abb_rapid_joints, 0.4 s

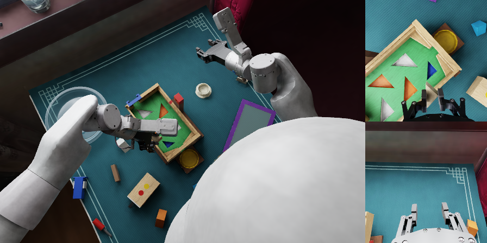R joints -11 18 -1 -124 28 56 -11, 463 -236 199, 82 8 -57, 9 -100 -2, 42. L joints -69 40 94 -100 -14 20 -63, 305 52 123, -22 -35 -91, -85 53 0, 19. Camera 124 56 916, 22 -14 -97, -52 -86 0
T_ROB_R: MoveAbsJ [-10.8,18.4,-0.6,-124.1,27.7,55.6,-11.0], vmax, fine, tool0;
T_ROB_R: g_MoveTo 42.0;
T_ROB_L: MoveAbsJ [-68.8,40.2,93.6,-100.1,-14.2,19.7,-63.2], vmax, fine, tool0;
T_ROB_L: g_MoveTo 19.4;

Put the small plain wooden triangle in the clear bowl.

T_ROB_R: MoveAbsJ [-16.2,19.0,-0.6,-121.7,27.8,47.1,-13.9], vmax, fine, tool0;
T_ROB_R: g_MoveTo 40.5;
T_ROB_L: MoveAbsJ [-70.1,46.3,93.5,-96.1,-18.1,19.4,-60.5], vmax, fine, tool0;
T_ROB_L: g_MoveTo 6.6;
